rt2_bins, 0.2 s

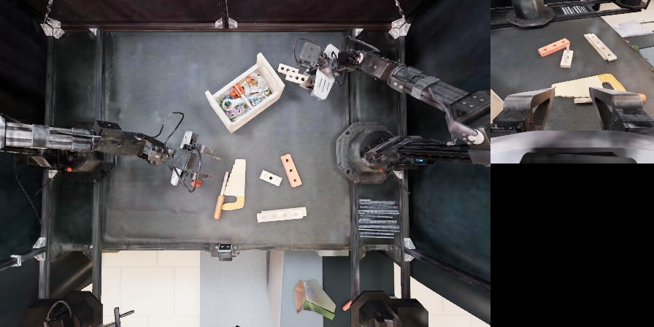R 233 -252 52, 13 46 -88, -95 31 2, 25. L -49 30 101, -24 -83 -50, -96 28 1, 46. Camera -65 -60 817, 4 0 -100, 0 -100 0

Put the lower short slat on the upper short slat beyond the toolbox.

0 140 134 125 131 127 130 197 131 147 132 128 128 129 62
